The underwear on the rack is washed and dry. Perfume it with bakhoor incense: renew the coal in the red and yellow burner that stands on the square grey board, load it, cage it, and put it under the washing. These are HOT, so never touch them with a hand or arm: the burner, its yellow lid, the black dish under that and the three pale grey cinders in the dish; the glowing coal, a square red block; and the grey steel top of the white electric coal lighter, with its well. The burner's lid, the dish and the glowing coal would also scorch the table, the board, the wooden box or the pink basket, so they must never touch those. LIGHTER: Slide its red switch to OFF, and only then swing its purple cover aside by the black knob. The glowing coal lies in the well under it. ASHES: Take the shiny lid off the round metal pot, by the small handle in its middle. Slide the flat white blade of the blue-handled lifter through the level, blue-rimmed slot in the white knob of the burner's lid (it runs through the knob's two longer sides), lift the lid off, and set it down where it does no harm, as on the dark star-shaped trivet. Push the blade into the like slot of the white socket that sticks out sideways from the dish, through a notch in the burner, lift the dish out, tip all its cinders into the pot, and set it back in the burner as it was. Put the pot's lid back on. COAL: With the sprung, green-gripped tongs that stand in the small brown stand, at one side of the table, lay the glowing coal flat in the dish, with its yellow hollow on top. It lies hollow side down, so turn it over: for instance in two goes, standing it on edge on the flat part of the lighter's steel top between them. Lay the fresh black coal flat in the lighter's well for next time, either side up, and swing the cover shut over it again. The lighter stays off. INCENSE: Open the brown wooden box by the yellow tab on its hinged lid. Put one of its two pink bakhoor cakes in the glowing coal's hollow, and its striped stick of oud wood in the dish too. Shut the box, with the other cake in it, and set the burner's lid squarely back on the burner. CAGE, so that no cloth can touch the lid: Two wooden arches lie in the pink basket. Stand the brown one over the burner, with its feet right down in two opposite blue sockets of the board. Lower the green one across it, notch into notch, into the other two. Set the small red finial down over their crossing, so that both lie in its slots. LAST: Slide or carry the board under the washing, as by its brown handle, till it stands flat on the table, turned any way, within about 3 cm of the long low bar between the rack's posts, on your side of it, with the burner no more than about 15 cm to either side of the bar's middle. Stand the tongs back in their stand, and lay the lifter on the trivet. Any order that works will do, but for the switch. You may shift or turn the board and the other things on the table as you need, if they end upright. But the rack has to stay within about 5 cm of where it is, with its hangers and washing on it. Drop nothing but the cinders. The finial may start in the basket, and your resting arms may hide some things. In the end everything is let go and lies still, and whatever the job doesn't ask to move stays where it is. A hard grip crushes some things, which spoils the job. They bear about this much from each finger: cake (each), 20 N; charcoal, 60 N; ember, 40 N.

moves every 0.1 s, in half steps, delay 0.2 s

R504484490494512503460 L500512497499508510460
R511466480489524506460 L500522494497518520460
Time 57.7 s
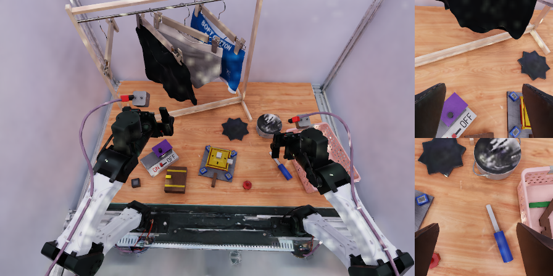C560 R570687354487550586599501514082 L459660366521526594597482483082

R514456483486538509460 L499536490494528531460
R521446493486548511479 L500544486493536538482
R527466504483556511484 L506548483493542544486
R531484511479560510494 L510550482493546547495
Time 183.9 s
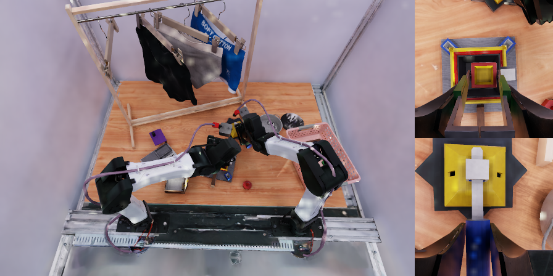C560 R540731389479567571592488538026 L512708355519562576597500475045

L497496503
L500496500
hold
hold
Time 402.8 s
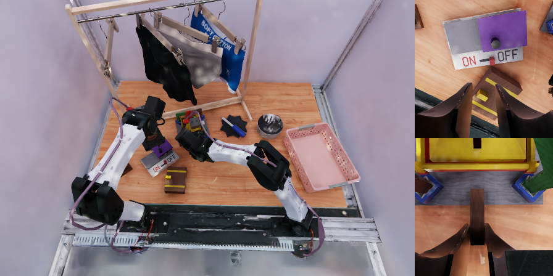C560 R484736380486566574598496522014 L446701359477590536586500552026

R476498499500492508490
R483498494500494506490
R489498494
R493500493
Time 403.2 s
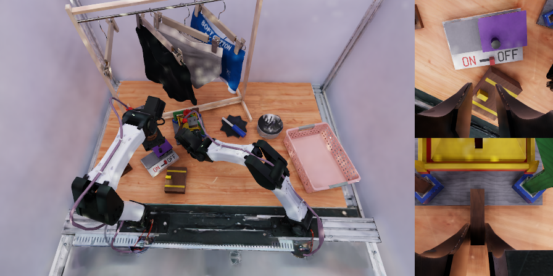C560 R481736382482564575597499525014 L446701359477590536586500552026

R496498493
R497500492
R499500493
R499500493
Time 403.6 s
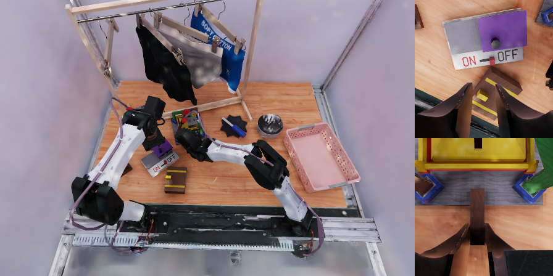C560 R481736382481564575597499525014 L446701359477590536586500552026

R499500493
R499500493
R499500493
R499500493
R499500493
R499500493
R499500493
R499500493
R499502496
R500506497
R500506497499500499523
R500506497499500499523
R500506497499500499521
R514502511501506499500
R521502521501510499500
R520502520501510499500
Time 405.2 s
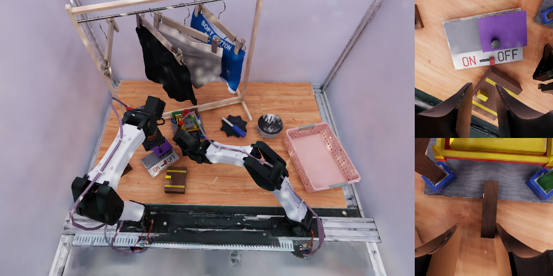C560 R478736379477565573595500530036 L446701359477590536586500552026

R518502518501510499500
R521486496501508499500
R525470477501508499500
R531452460501508499500
R531426449506508500500
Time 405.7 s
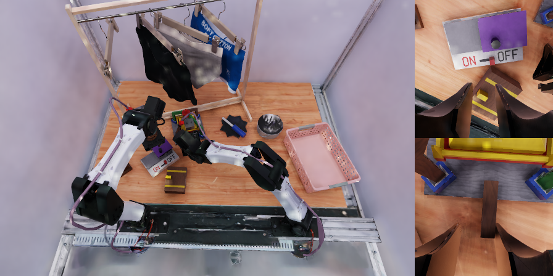C560 R480738377479567572596500529036 L446701359477590536586500552026

R521420462508506503500
R511430480510506504500
R510450499508508503500
R516466504508508500500
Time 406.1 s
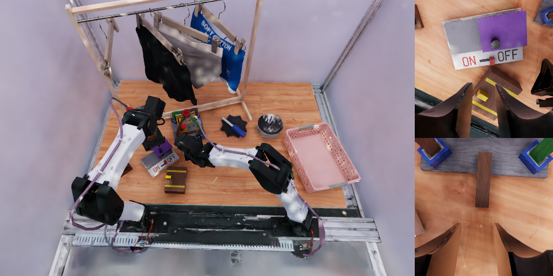C560 R481733371477567571595501530036 L446701359477590536586500552026

R517468506507508499500
R517468508508508500500
R513468507507508501500
R508470506507506501500
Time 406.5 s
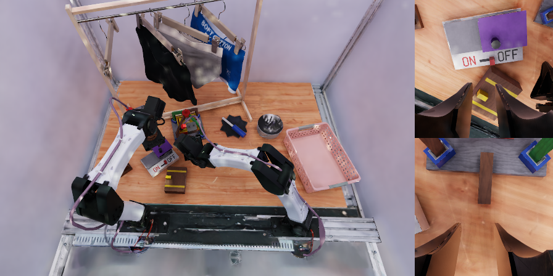C560 R482732371479566572596499528036 L446701359477590536586500552026

R504480504
R501492501
hold
R497506497
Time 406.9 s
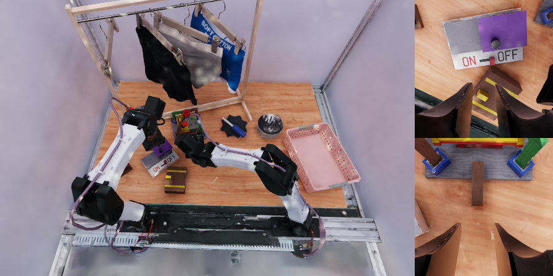C560 R483728372481564575597499525036 L446701359477590536586500552026

R496506499
R496504499
R496504499
R496504499
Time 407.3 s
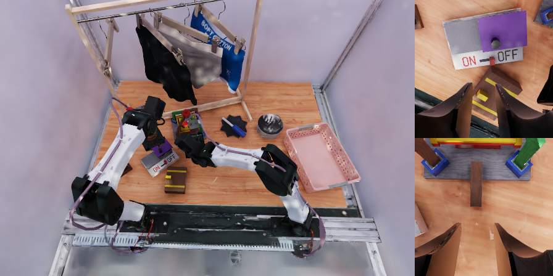C560 R483728372481564575597499525036 L446701359477590536586500552026

R496504499
R496504499
R496504499
R496504499
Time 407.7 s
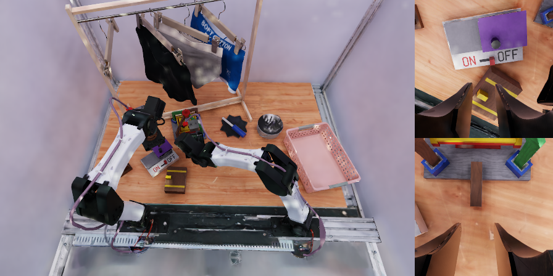C560 R483728372481564575597499525036 L446701359477590536586500552026

R496504499
R497504500
R497504500
R497504500
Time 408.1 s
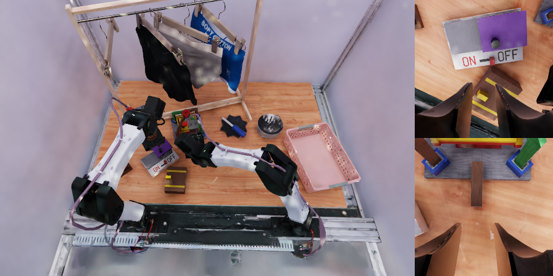C560 R483728372481564575597499525036 L446701359477590536586500552026

R497504500
R497504500
hold
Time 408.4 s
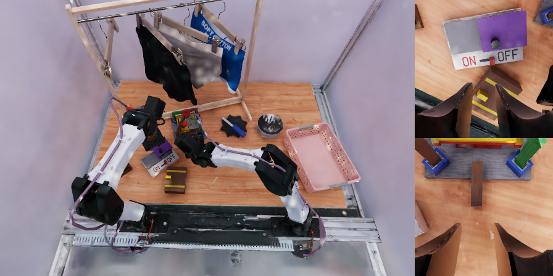C560 R483728372481564575597499525036 L446701359477590536586500552026

done
